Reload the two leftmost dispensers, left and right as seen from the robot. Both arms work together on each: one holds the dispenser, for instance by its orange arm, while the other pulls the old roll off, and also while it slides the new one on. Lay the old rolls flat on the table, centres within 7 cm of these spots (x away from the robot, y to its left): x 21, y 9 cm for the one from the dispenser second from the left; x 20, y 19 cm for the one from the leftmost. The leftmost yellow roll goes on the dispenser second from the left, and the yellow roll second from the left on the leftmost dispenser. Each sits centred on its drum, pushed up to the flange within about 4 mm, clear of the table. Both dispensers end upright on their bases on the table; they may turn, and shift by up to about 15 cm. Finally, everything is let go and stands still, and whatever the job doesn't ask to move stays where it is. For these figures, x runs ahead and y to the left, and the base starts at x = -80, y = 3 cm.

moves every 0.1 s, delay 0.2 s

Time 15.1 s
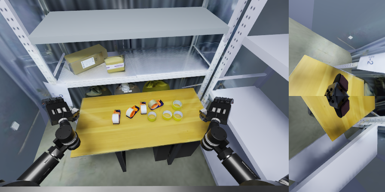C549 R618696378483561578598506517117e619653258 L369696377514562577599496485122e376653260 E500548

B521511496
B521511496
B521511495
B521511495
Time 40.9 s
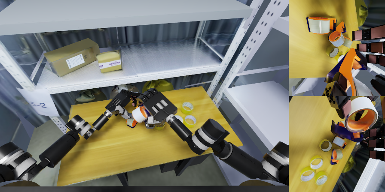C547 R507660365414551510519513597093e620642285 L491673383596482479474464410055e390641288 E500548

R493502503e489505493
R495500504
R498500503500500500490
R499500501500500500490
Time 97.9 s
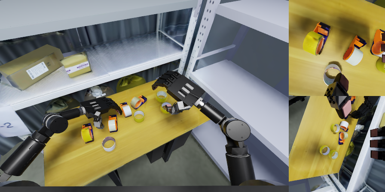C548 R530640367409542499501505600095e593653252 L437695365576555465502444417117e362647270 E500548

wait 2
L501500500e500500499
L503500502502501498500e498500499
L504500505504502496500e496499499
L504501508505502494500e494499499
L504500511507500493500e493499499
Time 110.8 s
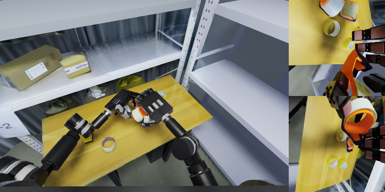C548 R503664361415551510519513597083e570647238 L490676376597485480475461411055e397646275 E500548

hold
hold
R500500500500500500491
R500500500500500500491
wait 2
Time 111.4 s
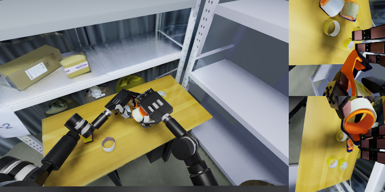C548 R503664361414551509519513597074e570647238 L491676376597485480475461411055e397646275 E500548

hold
hold
R500500500500500500494
R500500500500500500494
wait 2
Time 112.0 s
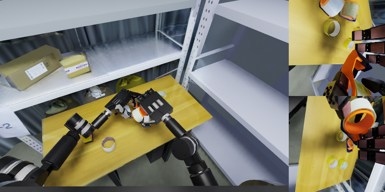C548 R503664361414551509519513597067e570648238 L491676376597485480475461411055e397646275 E500548

hold
R507494501
R514489503
R515490504500501502500
R514493503500501505500
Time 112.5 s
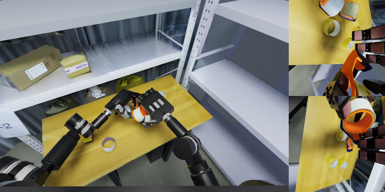C548 R504663361414551509518514597067e571648238 L491676376597485480475461411055e397646275 E500548

R513495502500501506500e520509502
R511496502500501505500
R509499502500501507500
R508501501499502510500
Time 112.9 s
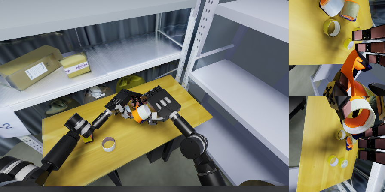C548 R510660362411544510519515597067e577650238 L491676376597485480475462411055e397646275 E500548

R509504500499502510500
R508503500499502511500
R507504500499501507500
R506505500
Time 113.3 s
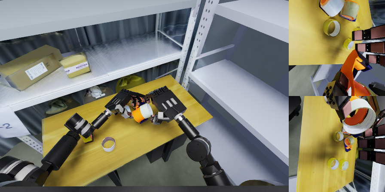C548 R513659362406531513519519596067e585653238 L491676376597485480475462411055e397646275 E500548

R506508499
R507511499
R508501501
R509489503
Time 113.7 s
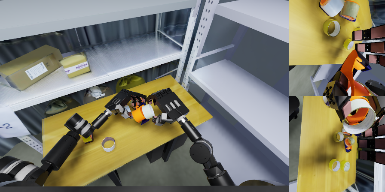C548 R517663362404527513519521596067e590655239 L491676376597485480475462411055e397646275 E500548

R515480505500500499500
R520476506500500497500
R524470508501500494500
R526465509501499492500e495497517
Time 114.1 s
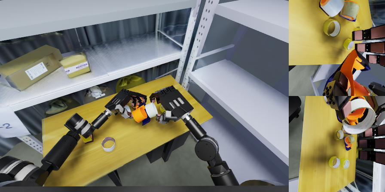C548 R522657363405529512519521596067e591654240 L491676376597485480475462411055e397646275 E500548

R525464509502499491500e499497524
R524465510502499491500
R513479506501499495500
R504493503
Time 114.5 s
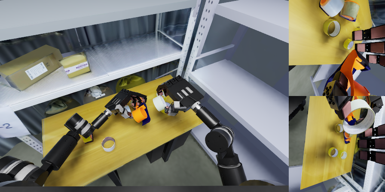C548 R533642367410541511519517597067e588653246 L491676376597485480475462411055e397646275 E500548

hold
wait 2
L482487502
L465473504
L458470505
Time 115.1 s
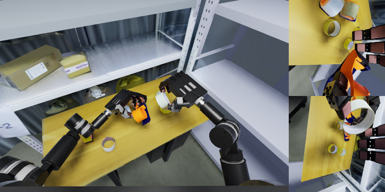C548 R534640368410542511519516597067e589652249 L489674377597484480475461411055e395646274 E500548

L458470505
L457471505
L457470505
L457470506
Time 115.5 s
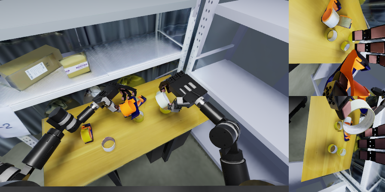C548 R534640368410542511519516597067e589652249 L470660379597484480475461411055e374647274 E500548

L457470506
L458469506
L458469506
L457469506
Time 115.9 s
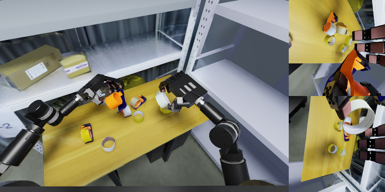C548 R534640368410542511519516597067e589652249 L454648381597484480475461411055e357642275 E500548

L457469506
L458469506
L458469506
L476483503
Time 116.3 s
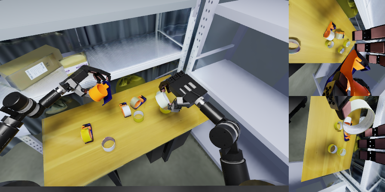C548 R534640368410542511519516597067e589652249 L436634383597484480475461411055e341633277 E500548

L493496501
hold
hold
hold
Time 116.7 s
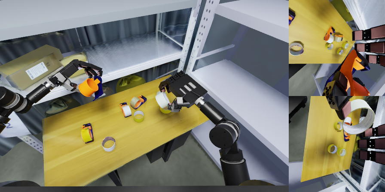C548 R534640368410542511519516597067e588652249 L428628384597485480476462411055e334628277 E500548

R498501500e499500500
R492504500500498499500e499500501
R485509499501495497500e499499504
R478514499501493495500e499499506
R472518498501492493500e498499508
R468520497503490492500e498498509
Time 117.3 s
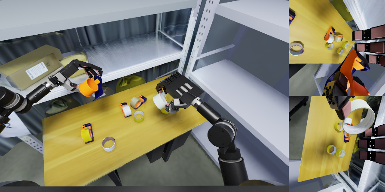C548 R530643368411546507515514598067e588652251 L428628384597485480476462411055e334628277 E500548

R464524495503488492500e498498510
R461527494503488491500e498497511
R459529493505487490500e498497512
R459531491506486490500e498497513
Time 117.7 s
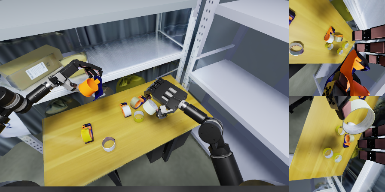C548 R513654366419558494499508600067e587651255 L428628384597485480476462411055e334628277 E500548

R461533490506486490500e498496514
R463534490506486490500e498495516
R466535490507486491500e498495516
R470535490507486491500e497494516
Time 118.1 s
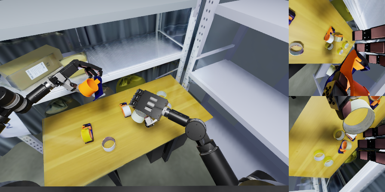C548 R496669362432572485478500598067e586649261 L428628384597485480476462411055e334628277 E500548

R474535491507487491500e497494517
R478534493508488491500e498494516
R483534494508489491500e498493516
R487532497509490492500e498493515
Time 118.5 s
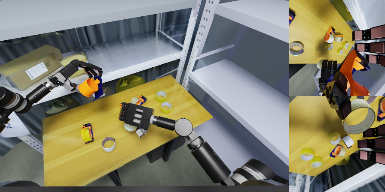C548 R486682359444581482461493592067e586647267 L428628384597485480476462411055e334628277 E500548

R492530500508491493500e499493515
R497527502508493494500e499493514
R500524505508494494500e499494512
R502522506507495494500e498493512
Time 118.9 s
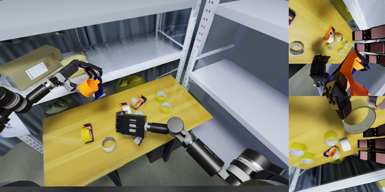C548 R481696358457589487446486583067e585644274 L428628384597485480476462411055e334628277 E500548

R504519507507496495500e499494511
R506516508506497496500e500495510
R506512508505497496500e499495509
R505509507504498497500e499496507
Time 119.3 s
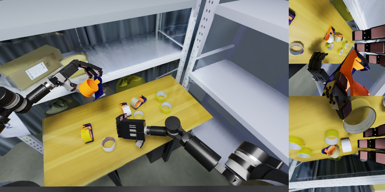C548 R483704361465593495439481577067e585642278 L428628384597485480476462411055e334628277 E500548

R504506505503499498500e499497504
R502504503e499498502
R500502501e500499501
hold
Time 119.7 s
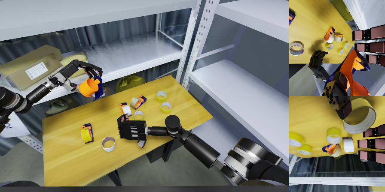C548 R485708364469595499437480575067e585640281 L428628384597485480476462411055e334628277 E500548

hold
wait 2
R500506500
R500512500
R500513500
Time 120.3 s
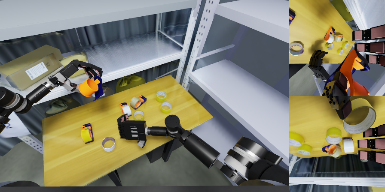C548 R485709364469595500436479574067e583640281 L428628384597485480476462411055e334628277 E500548

R500513500
R500510500
R499509499
R499510499
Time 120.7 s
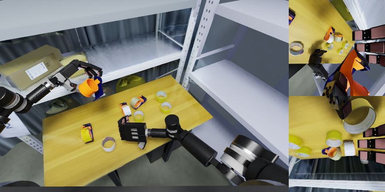C548 R485714364469595500436480574067e580637282 L428628384597485480476462411055e334628277 E500548

R499508500
R500505500
R500502500500500500517
R501501500500500500517
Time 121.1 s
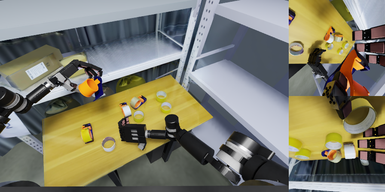C548 R485718364469595499436480574067e576635284 L428628384597485480476462411055e334628277 E500548

R502499499500500500516
R504498499500500500511
R505488499500500500505
R504477499
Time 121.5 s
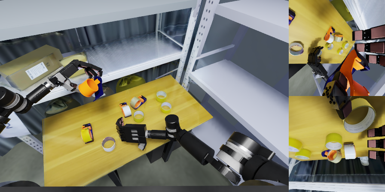C548 R485718363469595499436480574093e577636283 L428628384597485480476462411055e334628277 E500548

R503465500
R501457500e532509502
R501456501e526504505
R501459501
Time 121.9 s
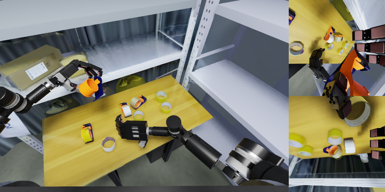C548 R486706363468595498437481575096e587641281 L428628384597485480476462411055e334628277 E500548

R501477501
R500494501
R500500500
hold
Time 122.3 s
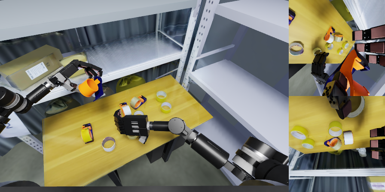C548 R487693363469595499436480575096e594642282 L428628384597485480476462411055e334628277 E500548

hold
R507500507499502499500e500499501
R524502525495507497500e498496505
R545504542491513495500e497493509
R559504547488517494500e497491511
R563505542486519495500e497490511
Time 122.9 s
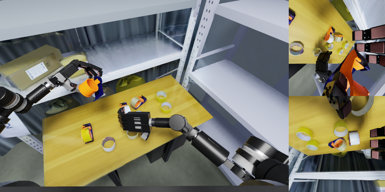C548 R494694370472596496442486580096e593641284 L428628384597485480476462411055e334628277 E500548

R555505531487517496500e497491510
R535504517492510498500e498494506
R513501507498504499500e500498502
R502500501
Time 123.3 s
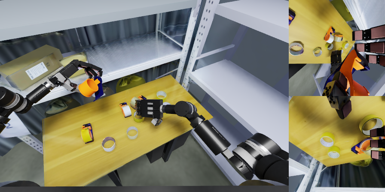C548 R518697385476596484463506593096e592637288 L428628384597485480476462411055e334628277 E500548

hold
hold
hold
hold
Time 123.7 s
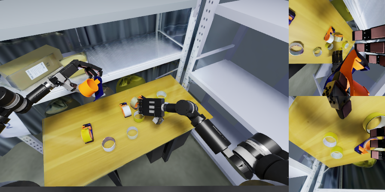C548 R520697386476596483465508593096e592637288 L428628384597485480476462411055e334628277 E500548

R499506500500500500511
R499512500500500500511
R498514500
R498514501
R498514500
R499513500
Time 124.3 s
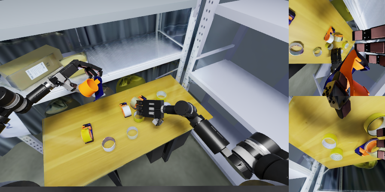C548 R520703386476596484465507594106e591637288 L428628384597485480476462411055e334628277 E500548

R500513499
R500513499
R500514499
R500509499
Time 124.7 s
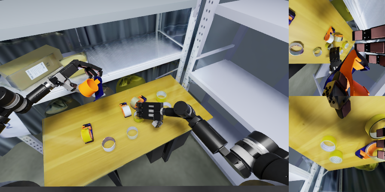C548 R519708386476596484465507594106e590636289 L428628384597485480476462411055e334628277 E500548

R503506496
R505506494
R508504491
R509501490
